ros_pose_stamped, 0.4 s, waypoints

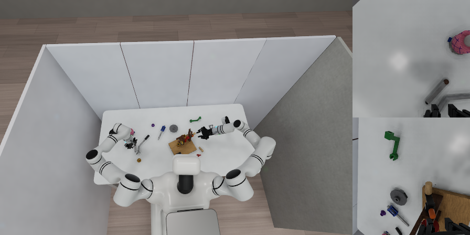R 396 -153 146, 18 64 -75, -80 -35 -49, 24. L 352 323 88, 5 -1 -100, 72 -70 4, 21. Camera -120 43 1356, 48 -3 -88, -4 -100 1
right_pose: {position: {x: 0.3965, y: -0.1526, z: 0.1464}, orientation: {x: -0.816, y: 0.457, z: 0.082, w: 0.344}}
right_gripper: {position: 0.0239}
left_pose: {position: {x: 0.3517, y: 0.3228, z: 0.0884}, orientation: {x: 0.920, y: 0.390, z: 0.022, w: 0.013}}
left_gripper: {position: 0.0212}

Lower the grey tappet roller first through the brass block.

right_pose: {position: {x: 0.3965, y: -0.1526, z: 0.1469}, orientation: {x: -0.816, y: 0.458, z: 0.082, w: 0.344}}
right_gripper: {position: 0.0240}
left_pose: {position: {x: 0.3631, y: 0.3234, z: 0.0853}, orientation: {x: 0.811, y: 0.584, z: 0.019, w: 0.015}}
